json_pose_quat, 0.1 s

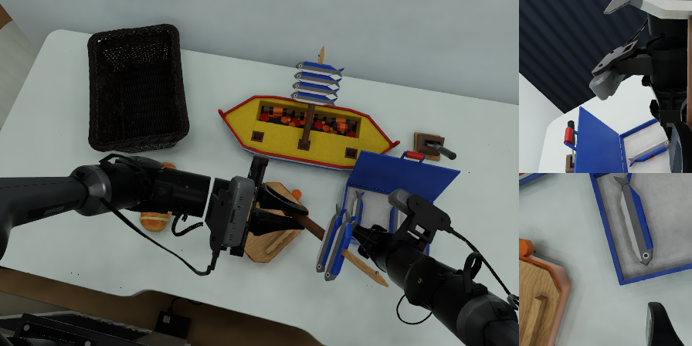R 301 -177 123, 36 16 -92, -26 -93 -27, 30. L 274 -33 271, 6 -98 -21, -83 6 -55, 14. Camera 116 -16 823, 36 8 -93, 23 -97 0
{"right": {"position": [0.301, -0.177, 0.123], "rotation": [0.112, -0.967, 0.156, -0.169], "gripper": 0.030}, "left": {"position": [0.274, -0.033, 0.271], "rotation": [0.275, 0.384, -0.675, 0.567], "gripper": 0.014}}

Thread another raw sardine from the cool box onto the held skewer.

{"right": {"position": [0.315, -0.200, 0.106], "rotation": [0.058, -0.965, 0.072, -0.244], "gripper": 0.032}, "left": {"position": [0.258, -0.044, 0.285], "rotation": [0.327, 0.452, -0.623, 0.548], "gripper": 0.000}}
